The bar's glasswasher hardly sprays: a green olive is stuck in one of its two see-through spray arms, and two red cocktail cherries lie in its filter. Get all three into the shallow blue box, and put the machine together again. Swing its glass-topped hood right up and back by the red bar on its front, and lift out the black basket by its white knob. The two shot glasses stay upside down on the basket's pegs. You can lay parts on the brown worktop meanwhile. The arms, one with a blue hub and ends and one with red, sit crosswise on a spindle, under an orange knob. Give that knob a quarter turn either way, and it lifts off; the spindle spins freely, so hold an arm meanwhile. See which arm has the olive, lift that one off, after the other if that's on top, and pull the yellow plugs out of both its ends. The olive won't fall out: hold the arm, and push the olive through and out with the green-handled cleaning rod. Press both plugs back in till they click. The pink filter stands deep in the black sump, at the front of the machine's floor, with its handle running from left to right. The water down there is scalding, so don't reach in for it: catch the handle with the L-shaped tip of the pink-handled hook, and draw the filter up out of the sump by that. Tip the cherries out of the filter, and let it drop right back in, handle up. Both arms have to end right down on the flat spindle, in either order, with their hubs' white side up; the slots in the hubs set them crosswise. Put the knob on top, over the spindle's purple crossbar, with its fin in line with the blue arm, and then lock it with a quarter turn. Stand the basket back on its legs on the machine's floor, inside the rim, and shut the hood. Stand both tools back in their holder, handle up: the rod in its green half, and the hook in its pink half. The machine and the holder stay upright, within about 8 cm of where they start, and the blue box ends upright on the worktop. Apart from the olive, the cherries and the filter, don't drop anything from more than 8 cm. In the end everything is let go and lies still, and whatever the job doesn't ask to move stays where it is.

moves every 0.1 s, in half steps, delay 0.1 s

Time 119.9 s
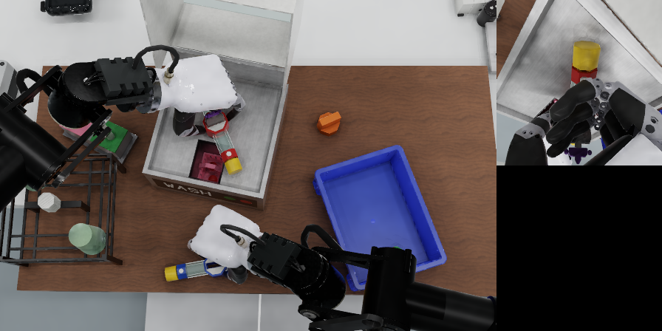C575 R479730271468585459421499561035e571677248 L480705323516593467589500545035e413639267

L502498502502500500469
hold
hold
hold
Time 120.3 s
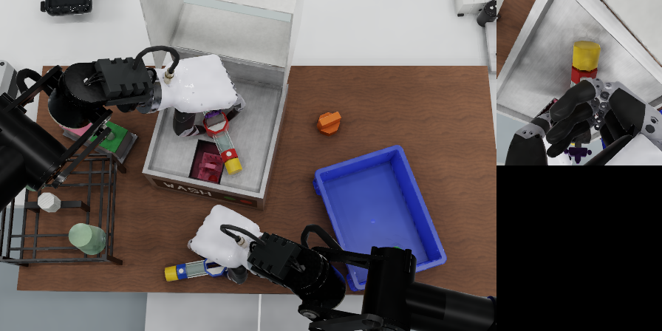C575 R479730271468585459421499561035e571677248 L480705323516593467590500545035e413639266

hold
L500498500500490498490
L500498500500478498490
L500498500502472500490
L500498498502472500490
L500498498500470498490
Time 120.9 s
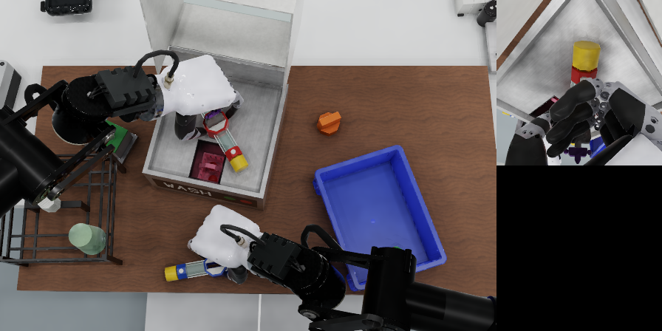C575 R479730271468585459421499561035e571677248 L480705323521593470581501558035e410640264

L500500498500468498490
L500500498502470500490
L502500498500470500490
L502500498500470498490
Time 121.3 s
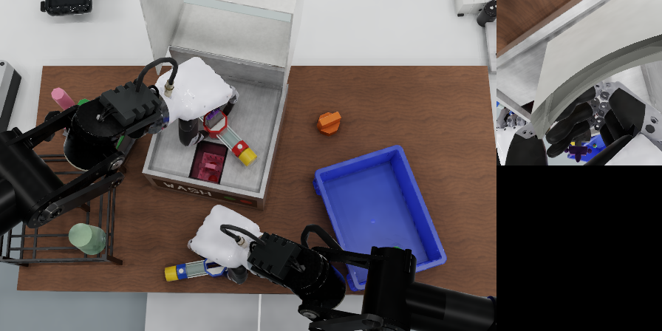C575 R479730271468585459421499561035e571677248 L480705323527593476565500576035e407643262

L502502498500470500490
L502504498500472500490
L502502498502474500490
L502502498500486500490
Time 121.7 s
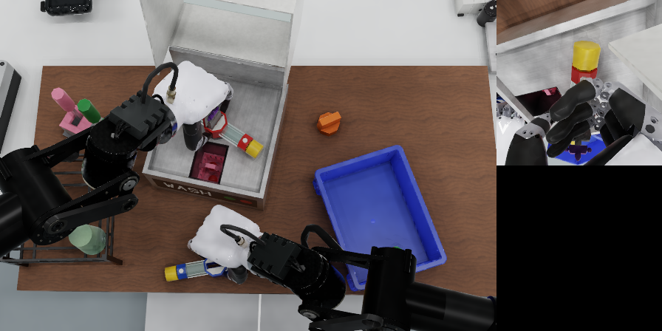C575 R479730271468585459421499561035e571677248 L480705323532593483548500588035e408647260

L502502498
hold
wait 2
R500502502502500500526 L502500500500500498527
R500502502502500500526 L502500500500500500527
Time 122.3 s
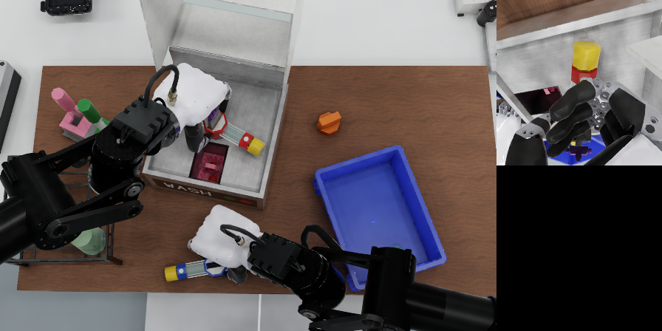C575 R479730271467585459421499561036e571677248 L480705323532593484544500590035e408648260

R500502502500500498521 L502502500500500500518
R496496502500500500506 L502502498500500500505
R492494503
R492494501
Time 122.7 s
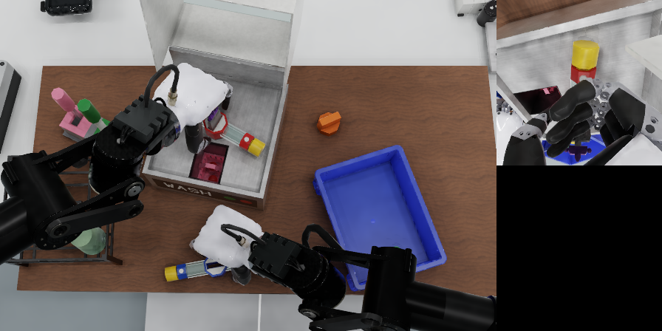C575 R480731271469586458421501561052e572677248 L480705323532593484544500590051e408648260

R492494501
R492462501503502506500 L500470498
R494432499503504508500 L500438500
R504418502503512514508 L494422503
R516420503504518520508 L490426497
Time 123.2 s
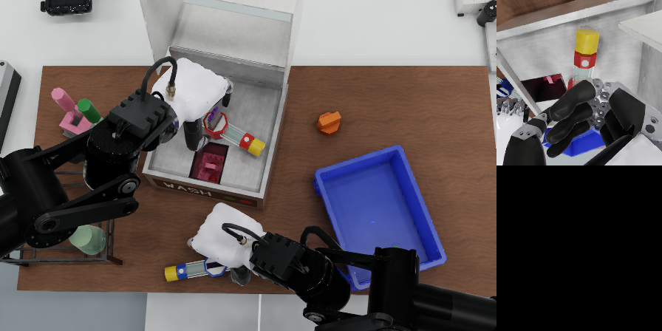C575 R480723271465585460423498563053e574677247 L480698322533593483544501590052e407646260

R537430511502522524510 L473438488
R552438518502526526508 L458448480504500498500
R558454525502528524508 L440464481502498496500
R556466525500524522507 L426478484499496494500
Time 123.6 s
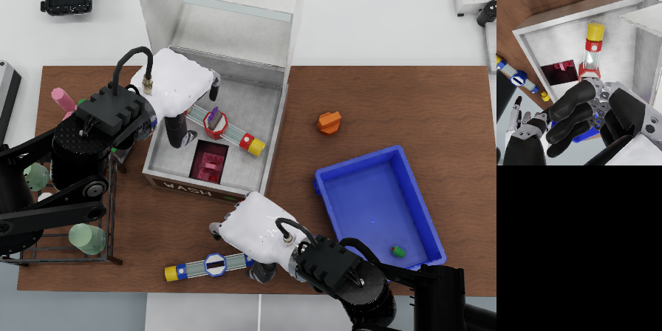C575 R488710274446578469436485575060e584678239 L476685319535592484545499589052e401640257

R546476522499518516505e538504448 L435486490499494494500
R544482522499518514507e527506447 L432492498499494494496
R546484522497520516507 L426492503499496490500
R548484526499520516505 L418492509501494490500
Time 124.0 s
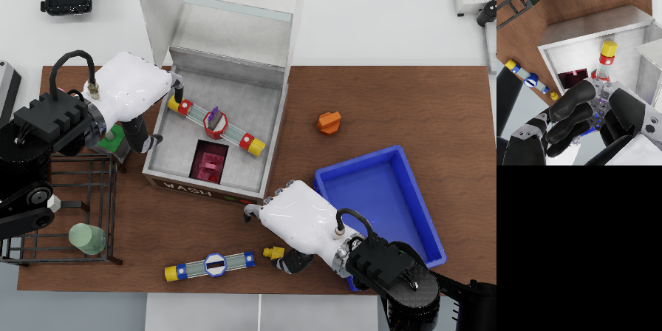C575 R498705278433571477449480584065e593678228 L464682317541590484543496590052e391636249

R546484524499520516506 L417498513501494492500
R546486524499520516506 L417500515499494492500
R544488524499520514505 L419500517499492492500
R542490524499522514506 L422504523499494490495
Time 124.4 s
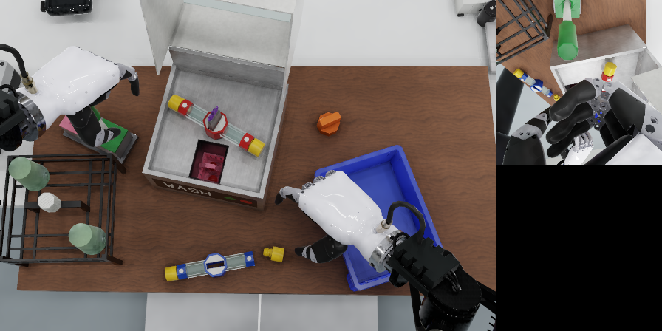C575 R508703283423563486464476590068e599675220 L449680319549586486541492591052e385633241

R540490525499522516506 L422510525499494490495
R538490521499520514505 L426512527499494490500
R538492521499520514500 L432520526499494490500
R536492521499522516500e497504464 L434526530499494490500
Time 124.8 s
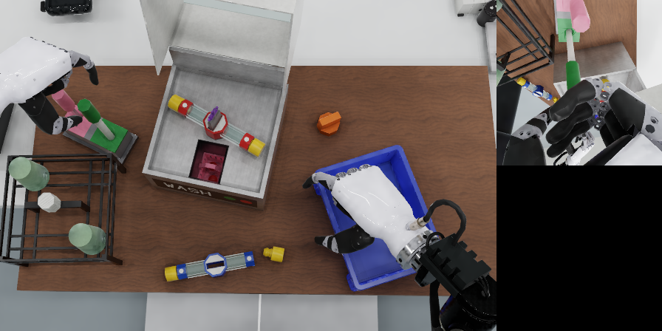C575 R517702288416555497481475595071e602673213 L435682324556582487537489592049e383632238

R534494521497522514500e495506468 L442526529499496490500
R532490521497524516500 L450530530499496490500
R534490523499526516500 L456530528501496490500
R523494516499520512500 L472522521501498492500
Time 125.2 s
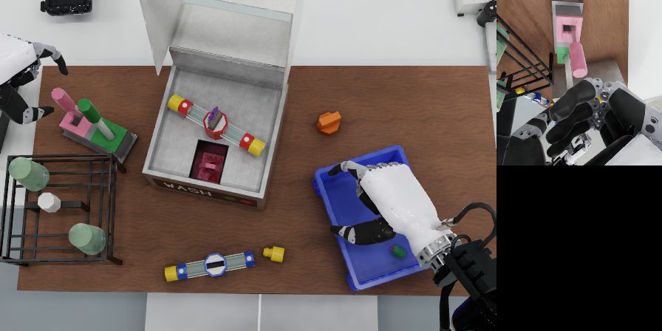C575 R524701292412546510499476597071e602674207 L423687330562577489533486593048e385635240

R522492516497522514500 L485518513
R526488520498526518500 L493514511
R517490515499520514500 L497508506
R513490511501518512500
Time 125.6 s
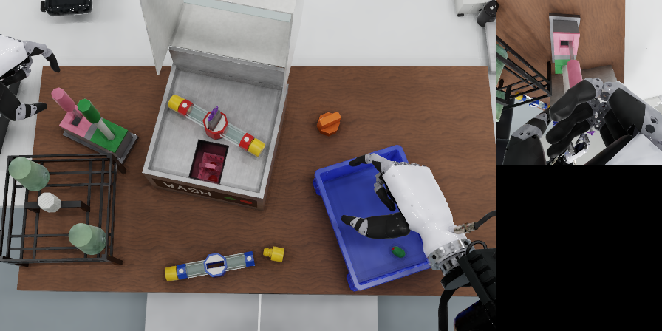C575 R530700295411538523516479596071e600675202 L419691333564576490532485594048e387638243

R513488511501520514500
R513490511499520512500
R507490509501512508500
R505488508501512510500e475516484
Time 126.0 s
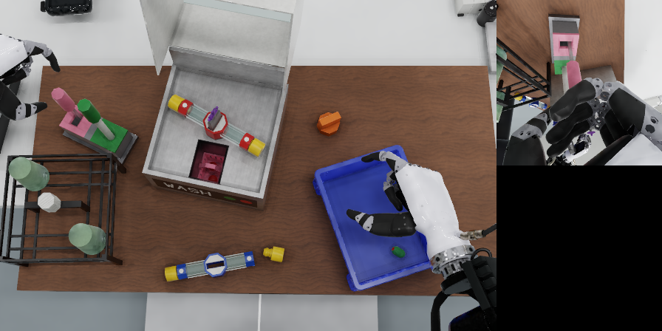C575 R533700297412532534529482594071e597677199 L419691333564576490532485593048e388638243

R507488507501514510500e468520479
R507490507499516510500
R507490507501514510500
R505490508501514510500
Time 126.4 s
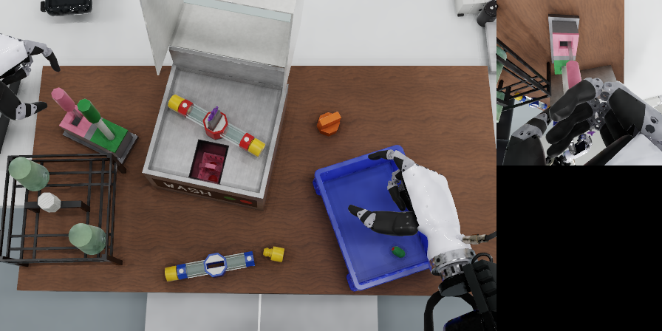C575 R534699298413528542539485591071e592680196 L419691333564576490533485593048e388638243

R505490506501514508500
R500490504503508506500
R498492502e485508493
R498494504e488506495
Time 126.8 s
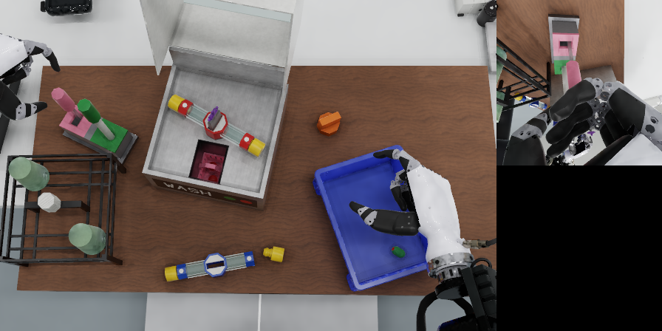C575 R535698298415525547545486588071e590681195 L419691333564576490533485593048e388638243

R500494504
R500494504
R500494504
R500494502
R500494502
R500494504
R500492504
R500492504
R500494504
R500494504
R500494504
R500494504
R500494504
R500494502
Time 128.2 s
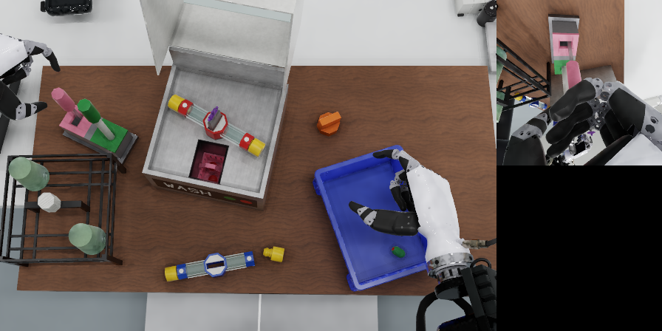C575 R535698298415524547545487588071e589682194 L419691333564576490533485593048e388638244

R500496502
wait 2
L502516500
L504530500500500498500
L506528495
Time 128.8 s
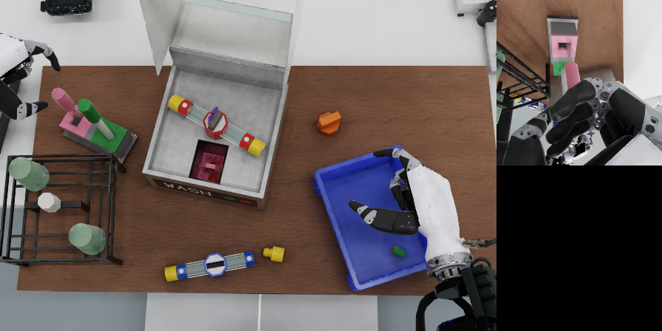C575 R535698299415524548546486588071e589682194 L420692333564576490533485593048e388639244

L504524496
L504522498
L504522498
L502518498498500498500
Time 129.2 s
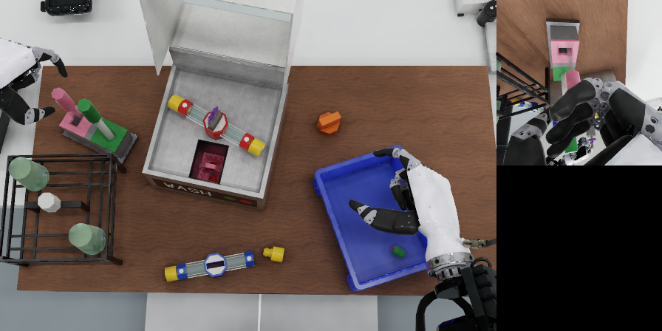C575 R535698299415524548546486588072e588682194 L420697333565575490533485593048e389641245

L502516496
L502512498
L502510498
L500512498
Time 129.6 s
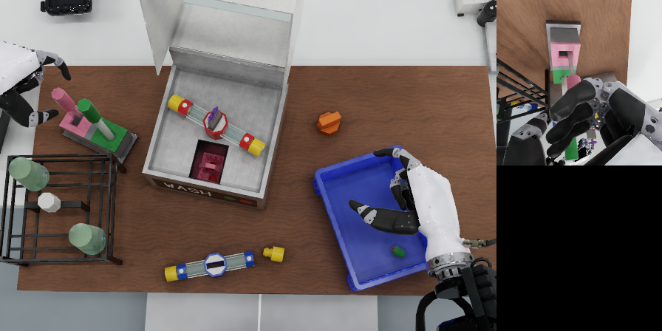C575 R535698299415524548546486588072e588682194 L421699333565575489532485593048e390642245

L500514498
L502512498
L502506498498498500460
L500504496498498500460
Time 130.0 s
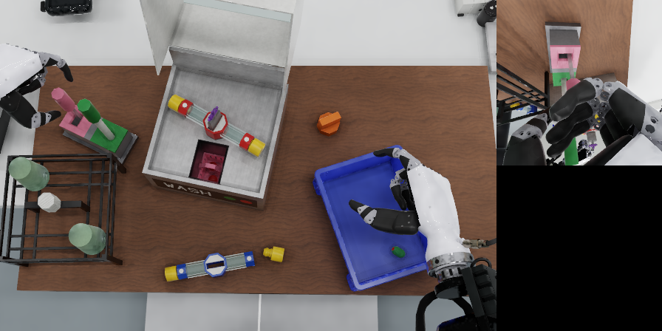C575 R535698299415524548546486588072e588682194 L421701333565575489532485593033e391643245

L498502496500500500485
L498502498500500498487
L498502498498500498487
L498502498498500500487
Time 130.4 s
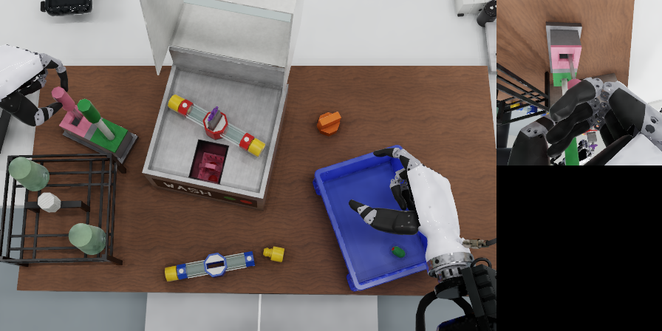C575 R535698299415524548546486588072e588682194 L421701333566575489532485593017e391643245

hold
hold
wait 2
L500482498
L500462498
